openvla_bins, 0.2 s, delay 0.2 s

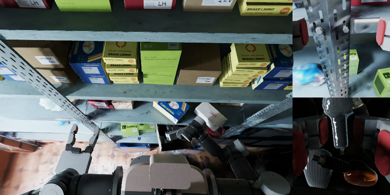R 188 245 1351, -3 13 99, 97 -25 6, 43. L -331 167 1055, 9 -76 64, 99 12 0, 106. Camera 1397, -1 -39 -92

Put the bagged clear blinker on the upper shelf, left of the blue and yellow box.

127 129 129 128 127 127 104 128 128 128 128 128 128 255
